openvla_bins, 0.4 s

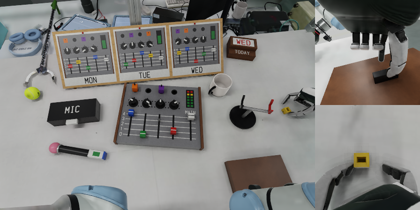R 649 16 850, -49 49 72, -22 -87 44, 50, tips 30 96 209, 30 160 208, 11 102 144, -14 105 142, -31 108 141. L 424 359 590, 0 46 89, 99 -10 5, 47, tips -31 93 214, -34 152 215, -14 98 148, 10 103 143, 26 109 141. Camera 779, 0 -46 -89

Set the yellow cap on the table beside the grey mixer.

124 132 125 128 128 128 125 128 128 128 128 128 128 128 128 128 128 128 128 128 128 128 128 128 128 128 128 128 142 128 128 128 128 128 128 128 128 128 128 128 128 128 128 128
